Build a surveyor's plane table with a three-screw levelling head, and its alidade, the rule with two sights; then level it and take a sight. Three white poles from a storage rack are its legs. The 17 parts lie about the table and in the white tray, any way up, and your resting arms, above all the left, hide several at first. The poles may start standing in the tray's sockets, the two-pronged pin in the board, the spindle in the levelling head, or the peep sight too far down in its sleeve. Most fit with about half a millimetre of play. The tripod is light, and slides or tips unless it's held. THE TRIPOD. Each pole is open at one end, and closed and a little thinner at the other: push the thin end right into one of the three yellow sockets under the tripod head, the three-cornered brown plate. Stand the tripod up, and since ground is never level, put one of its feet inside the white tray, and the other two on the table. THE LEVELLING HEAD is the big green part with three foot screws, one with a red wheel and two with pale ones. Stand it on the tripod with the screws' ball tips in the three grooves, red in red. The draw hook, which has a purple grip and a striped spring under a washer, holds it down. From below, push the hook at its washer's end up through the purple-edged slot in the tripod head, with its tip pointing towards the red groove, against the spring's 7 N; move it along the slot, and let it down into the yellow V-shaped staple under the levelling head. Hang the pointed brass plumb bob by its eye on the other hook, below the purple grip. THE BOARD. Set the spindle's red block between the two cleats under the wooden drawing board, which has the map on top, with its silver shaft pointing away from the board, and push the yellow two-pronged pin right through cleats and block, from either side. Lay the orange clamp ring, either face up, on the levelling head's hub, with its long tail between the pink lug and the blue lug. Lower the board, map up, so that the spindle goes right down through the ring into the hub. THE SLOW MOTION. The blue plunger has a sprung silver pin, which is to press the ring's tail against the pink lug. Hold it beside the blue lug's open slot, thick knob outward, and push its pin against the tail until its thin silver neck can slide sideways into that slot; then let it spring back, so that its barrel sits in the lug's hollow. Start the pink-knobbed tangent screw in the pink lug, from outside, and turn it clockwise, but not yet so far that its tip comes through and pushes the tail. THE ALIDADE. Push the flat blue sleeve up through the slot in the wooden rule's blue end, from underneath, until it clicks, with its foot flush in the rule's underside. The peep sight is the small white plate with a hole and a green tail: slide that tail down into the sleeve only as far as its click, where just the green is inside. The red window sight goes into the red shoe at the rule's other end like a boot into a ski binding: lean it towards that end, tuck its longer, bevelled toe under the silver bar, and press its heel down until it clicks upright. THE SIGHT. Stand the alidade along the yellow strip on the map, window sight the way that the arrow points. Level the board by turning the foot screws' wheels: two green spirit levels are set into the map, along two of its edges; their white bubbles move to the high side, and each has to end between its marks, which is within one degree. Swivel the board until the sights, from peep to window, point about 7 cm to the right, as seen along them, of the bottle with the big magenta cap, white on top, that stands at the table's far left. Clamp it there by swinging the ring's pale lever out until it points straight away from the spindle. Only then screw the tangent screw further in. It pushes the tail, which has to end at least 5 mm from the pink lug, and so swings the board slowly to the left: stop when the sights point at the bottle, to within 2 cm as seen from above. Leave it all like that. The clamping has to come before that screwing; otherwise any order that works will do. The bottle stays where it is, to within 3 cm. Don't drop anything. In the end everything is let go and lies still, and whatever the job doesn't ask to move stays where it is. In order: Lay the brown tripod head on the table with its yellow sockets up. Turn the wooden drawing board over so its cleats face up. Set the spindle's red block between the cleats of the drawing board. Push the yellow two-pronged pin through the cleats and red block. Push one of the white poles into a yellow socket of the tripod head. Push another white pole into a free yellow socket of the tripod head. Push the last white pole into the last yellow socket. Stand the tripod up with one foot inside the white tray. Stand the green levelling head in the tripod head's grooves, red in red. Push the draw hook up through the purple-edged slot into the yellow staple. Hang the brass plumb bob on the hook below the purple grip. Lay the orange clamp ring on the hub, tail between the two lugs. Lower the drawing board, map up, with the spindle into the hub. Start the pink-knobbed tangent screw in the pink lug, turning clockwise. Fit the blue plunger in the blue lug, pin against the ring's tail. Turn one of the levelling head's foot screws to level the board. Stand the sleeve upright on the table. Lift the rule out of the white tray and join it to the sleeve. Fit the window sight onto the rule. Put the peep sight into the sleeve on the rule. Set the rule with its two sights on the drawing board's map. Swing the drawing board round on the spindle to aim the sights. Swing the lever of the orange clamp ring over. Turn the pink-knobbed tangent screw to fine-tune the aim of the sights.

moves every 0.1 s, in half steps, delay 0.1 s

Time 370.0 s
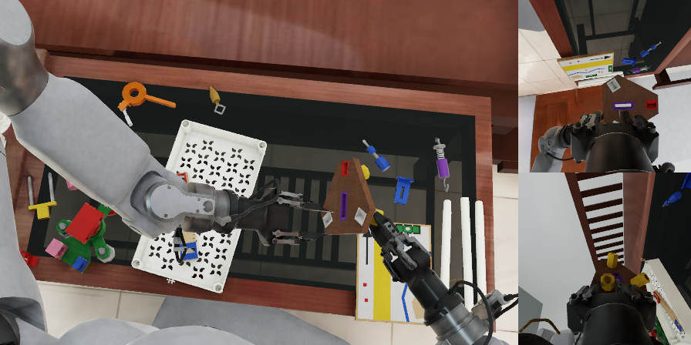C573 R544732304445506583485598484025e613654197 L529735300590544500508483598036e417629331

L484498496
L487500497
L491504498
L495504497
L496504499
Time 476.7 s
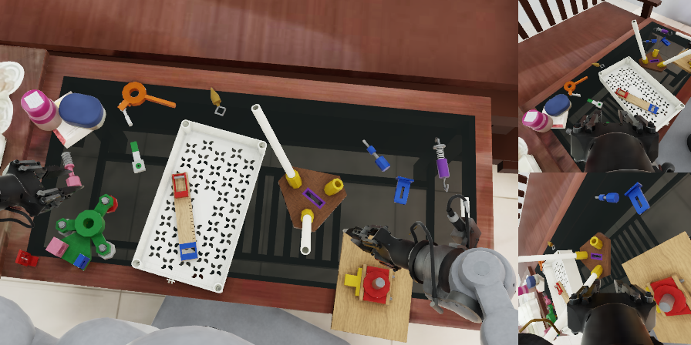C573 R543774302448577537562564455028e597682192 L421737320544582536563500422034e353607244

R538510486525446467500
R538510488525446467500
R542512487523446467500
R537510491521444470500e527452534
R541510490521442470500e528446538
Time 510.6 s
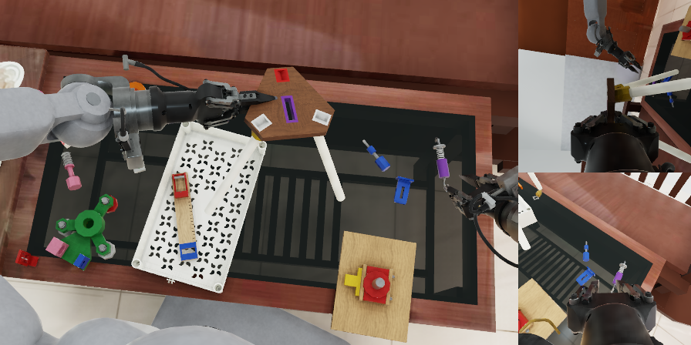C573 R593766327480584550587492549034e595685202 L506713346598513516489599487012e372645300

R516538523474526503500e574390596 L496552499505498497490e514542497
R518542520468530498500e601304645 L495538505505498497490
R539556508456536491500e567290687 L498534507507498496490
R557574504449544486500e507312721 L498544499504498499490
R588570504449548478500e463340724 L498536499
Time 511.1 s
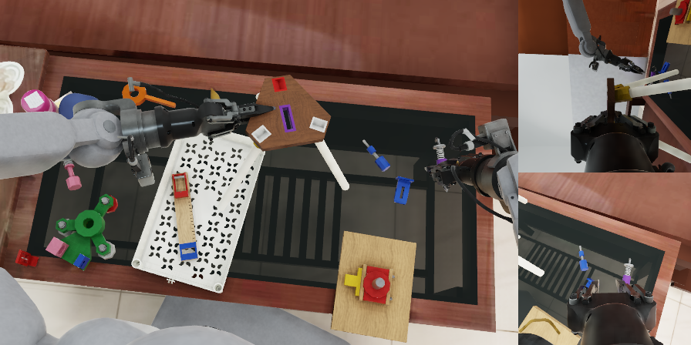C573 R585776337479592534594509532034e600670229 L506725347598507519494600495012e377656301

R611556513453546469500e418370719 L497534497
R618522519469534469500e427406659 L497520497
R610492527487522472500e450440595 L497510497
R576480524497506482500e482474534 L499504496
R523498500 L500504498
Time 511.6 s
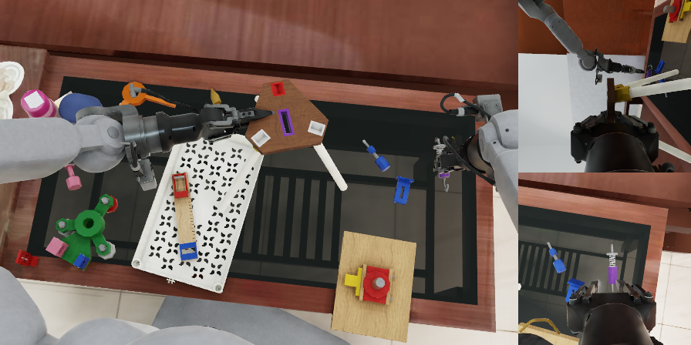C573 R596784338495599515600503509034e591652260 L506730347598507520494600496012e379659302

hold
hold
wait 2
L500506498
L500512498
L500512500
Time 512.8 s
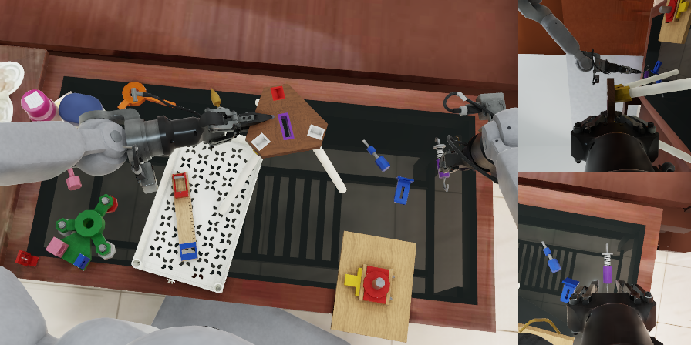C573 R597784338496599514600502509034e591652260 L506733347598506520494600496012e381661302

L500512500
L500512498
L500512498
L498514499
L500500500500500500490
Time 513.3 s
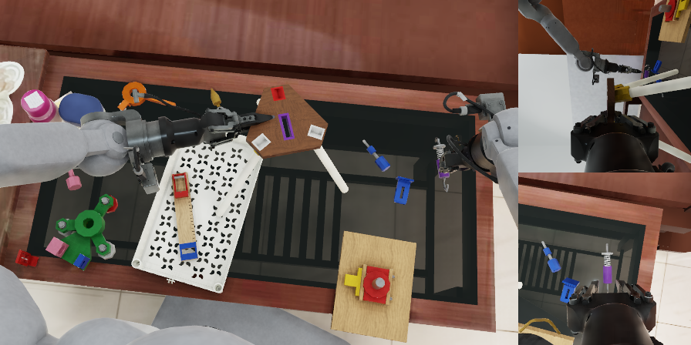C573 R597784338496599514600502509034e591652260 L506734347598505520495600496012e382663302

L500500500
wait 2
L500502500500500500514
L500502500500500500514
L500502500500500500511
hold
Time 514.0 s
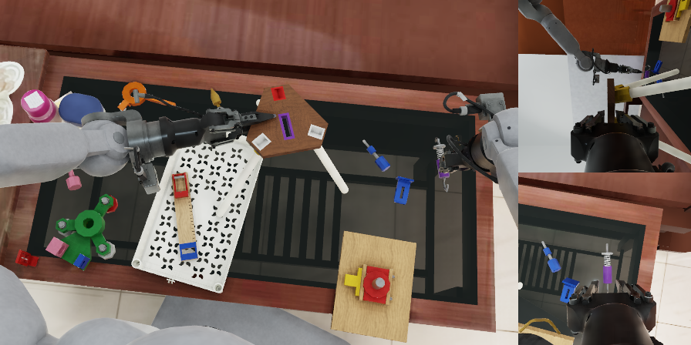C573 R597784338496599514600502509034e591652260 L506734347598505520496600496023e382663302

hold
hold
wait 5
L461498493500500500540
L422496485500500500540
L393520476497504519533
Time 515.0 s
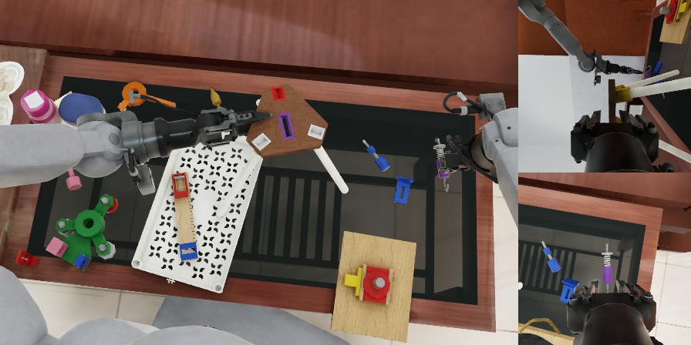C573 R597784338496599514600502509034e591652260 L502734346598504520497600497046e380660301

L391536462491508535514
L390542458489510546505
L393548453487514555500
L393546453486516557500
L393544455488516557500
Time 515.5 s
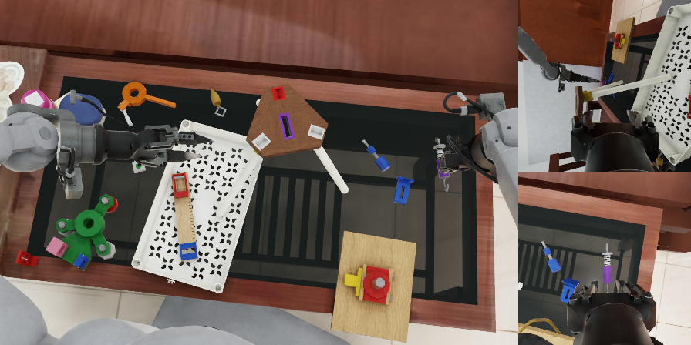C573 R597784338496599514600502509034e591652260 L472746335589544508457589489069e367641294

L393546455490514556500
L395546455488514557500
L395546455488514557500
L399542460489514554500
L398544458487514555500
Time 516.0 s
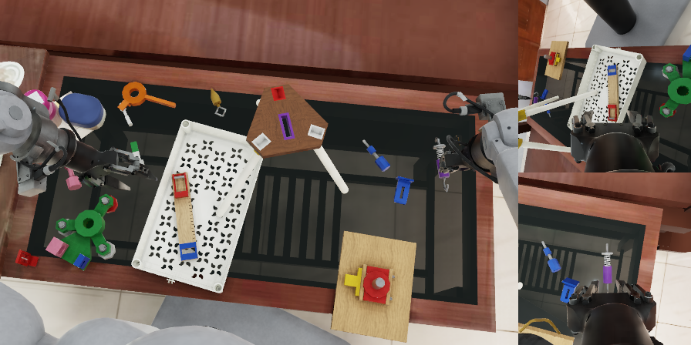C573 R597784338496599514600502509034e591652260 L442761323552585489415551490069e362630288

L401546459487514555500
L425538466491512544500
L443530471492510535500
L448526474493508529500
L457522478494506524500
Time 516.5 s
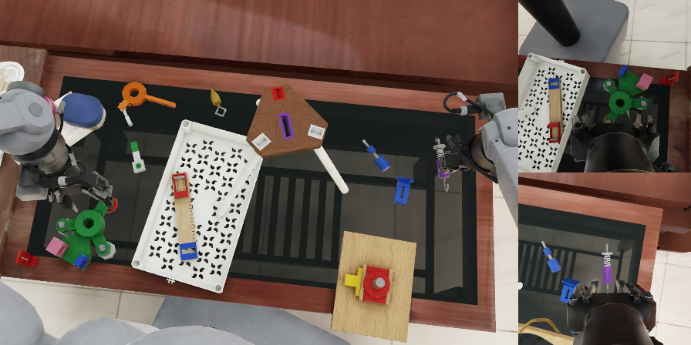C573 R597784338496599514600502509034e591652260 L419772313510597477400509497069e363633291

L473512490498502515500
L497504497
hold
hold
hold
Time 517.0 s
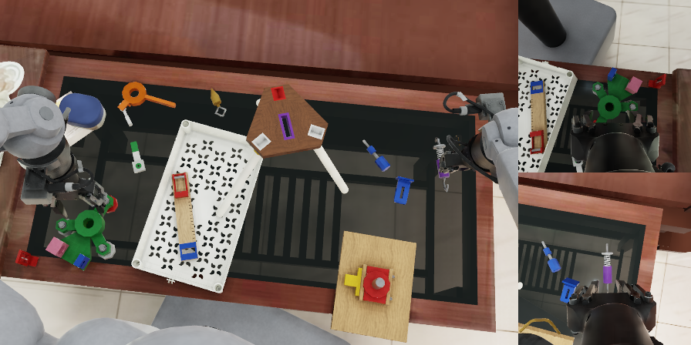C573 R597784338496599514600502509034e591652260 L415774311501597476400500499069e365636292

L500512494
L500524494
L498526490
L496522493
L497512495
L497510497
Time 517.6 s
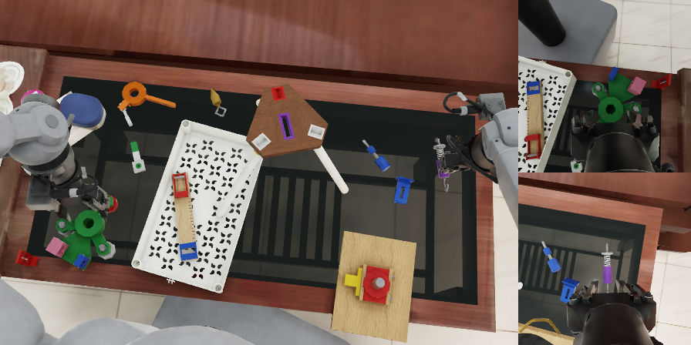C573 R597784338496599514600502509034e591652260 L415779310501597476400501499069e366638294

L497514497
L499516494
L496516493
L497514495
L497508497
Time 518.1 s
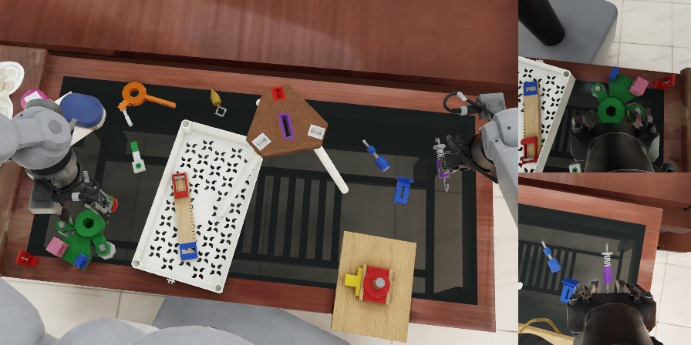C573 R597784338496599514600502509034e591652260 L415782309501597476400501499069e367639294

hold
hold
hold
L498500499500500500460
L498500499500500500460
L498500500500500500460
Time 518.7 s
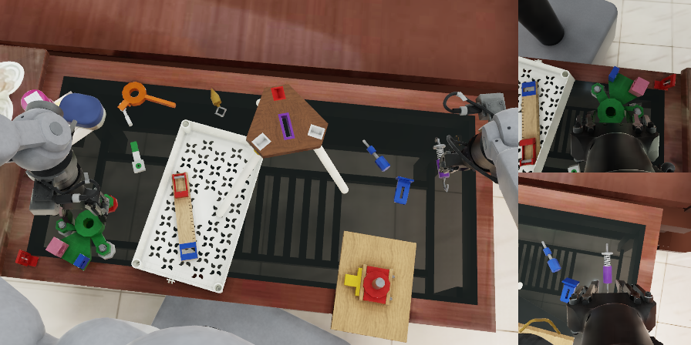C573 R597784338496599514600502509034e591652260 L415783309501597476400501499056e367640295

L498500500500500500460
L498500500500500500460
L498500500500500500460
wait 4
L500458500
L502418501
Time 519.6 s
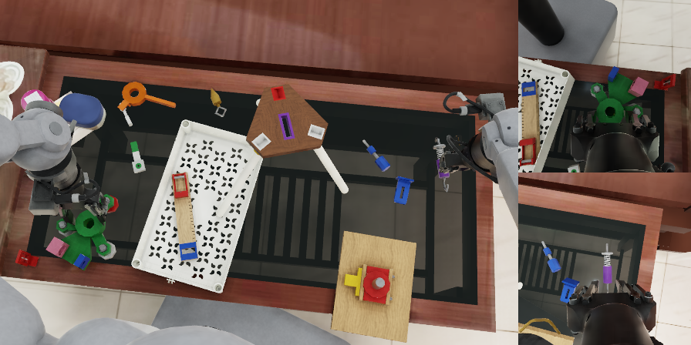C573 R597785338496599514600502509034e591652260 L414781309500597475400500499054e366639294

L537388517501494498490
L566380524501490498490
L585380532503490497490
L588384535503488497490
L594390538503486497490
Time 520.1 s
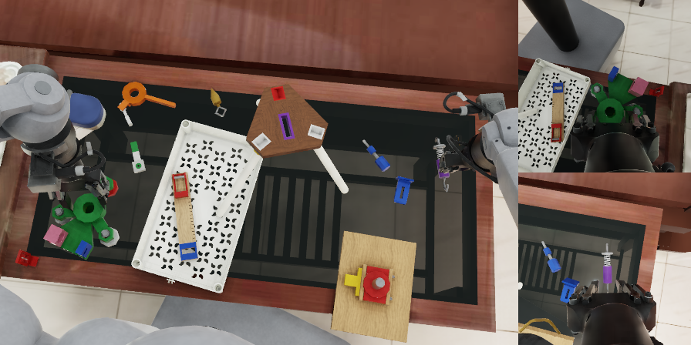C573 R597785338496599514600502509034e591652260 L424755312501597474401498490054e363630290

L597396541504486499490
L606402541503486497490
L610404542503484497490
L610410544502484500490
L615414545502484500490
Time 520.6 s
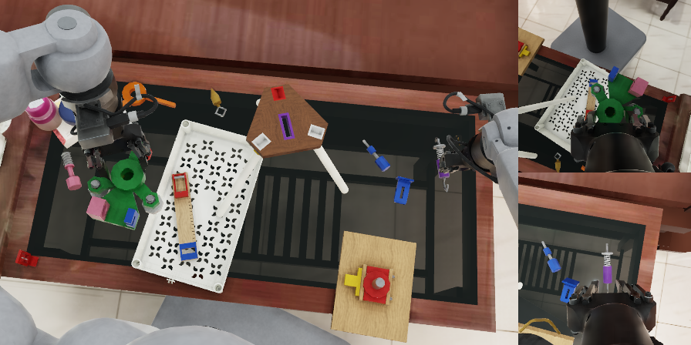C573 R597785338496599514600502509034e591652260 L447730320503597475404496473054e368633298

L615422547502482500490
L617426546501480498490
L622434547501478498490
L620440550502478501490
L624452549500480502490e603464571
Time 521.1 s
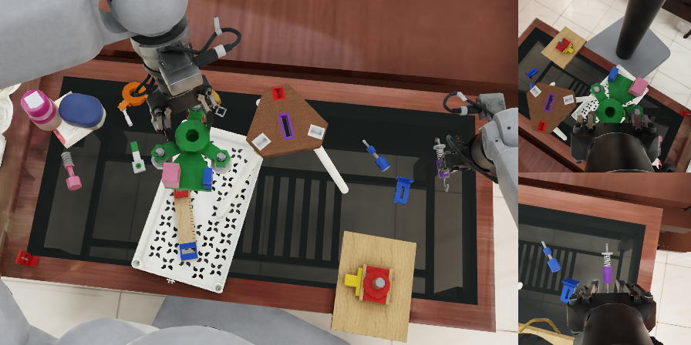C573 R597785338496599514600502509034e591652260 L476713331507597476411495454054e387635316

L625462551500478502490
L623488551500476502490
L623506545498478500490
L593528532498484500490e588482529
L566544522498488500490e565480518
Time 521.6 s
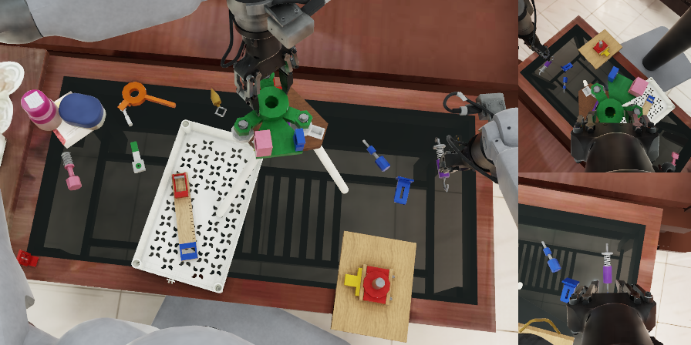C573 R597785338496599514600502509034e591652260 L507710343511597477422494438054e412632330

L522544515500492502490
L509538504
L501522496
L501504498e504488501
L506494499e505482503
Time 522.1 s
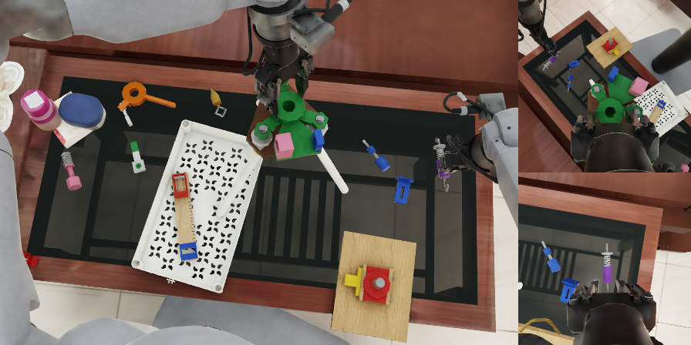C573 R597785338496599514600502509034e591652260 L512720345511597477425493434054e420631332

L504492499
L506494499
L505494497
L505494497
L503494497
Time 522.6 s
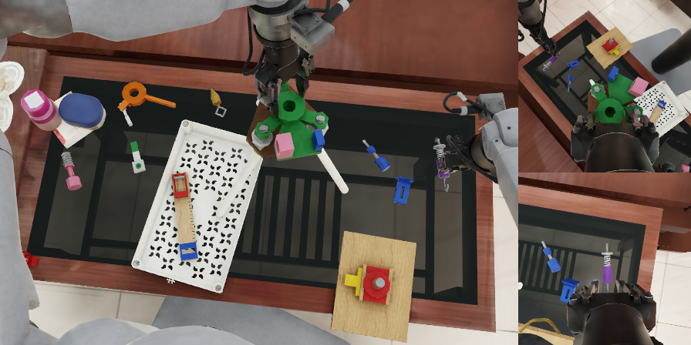C573 R597785338496599514600502509034e591652260 L512719345511597477425493434054e420630332

hold
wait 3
L499506502
L497510505
L497512503
L496514501e504482501
